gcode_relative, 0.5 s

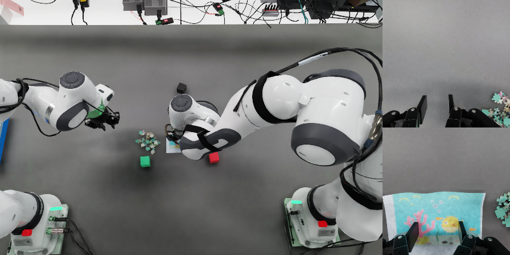R 291 -21 10, 0 -1 -100, 0 -100 1, 62. L 339 298 76, 0 -1 -100, 21 -98 1, 36. Camera -80 -29 1024, 40 -3 -92, -3 -100 2

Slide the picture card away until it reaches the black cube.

T1 G91 G1 X31.6 Y-0.4 Z0.1 A-0.1 B0.0 C0.6 S62.2
T2 G91 G1 X-0.6 Y0.4 Z-0.4 A0.0 B0.0 C0.0 S35.7
